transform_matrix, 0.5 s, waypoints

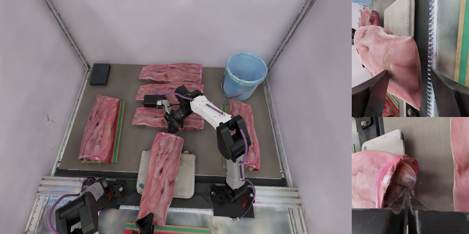R 250 3 115, -37 69 -61, 80 -10 -60, 0. L -127 49 89, 65 -67 -37, -50 -1 -86, 65. Camera -110 -48 968, 47 2 -88, 4 -100 0
right matrix: 0.472 0.798 -0.375 0.250 0.713 -0.096 0.695 0.003 0.519 -0.595 -0.614 0.115; gripper: 0.000
left matrix: -0.571 -0.505 0.648 -0.127 -0.745 -0.014 -0.667 0.049 0.345 -0.863 -0.368 0.089; gripper: 0.065

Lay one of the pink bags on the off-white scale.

right matrix: 0.539 0.736 -0.410 0.223 0.701 -0.123 0.702 -0.007 0.467 -0.666 -0.582 0.148
left matrix: -0.608 -0.455 0.650 -0.109 -0.735 0.013 -0.678 0.049 0.300 -0.890 -0.342 0.135; gripper: 0.054
